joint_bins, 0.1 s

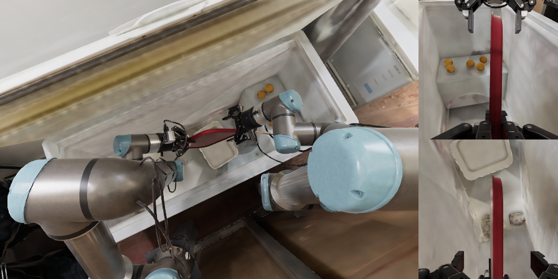R joints 65 -83 154 -152 -51 -104, 355 -136 632, 18 61 -77, -96 30 1, 88. L joints 65 -47 130 -187 -139 -108, 396 8 575, -20 -74 -64, -96 27 -1, 12. Camera 201 27 1551, 16 -9 -98, -48 -88 0

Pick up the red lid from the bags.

128 128 128 129 128 128 255 128 128 128 128 128 128 0
